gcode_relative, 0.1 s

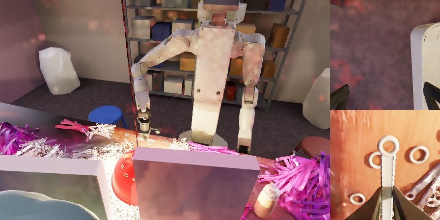R 329 -368 55, 2 0 -100, 99 12 2, 14. L 116 333 -320, 18 8 -98, -12 -99 -10, 89. Base. Camera 1266 32 986, -79 -22 -57, -27 96 0

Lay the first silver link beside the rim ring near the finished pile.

T1 G91 G1 X-11.3 Y0.2 Z0.8 A-0.1 B-0.1 C-1.5 S0.0
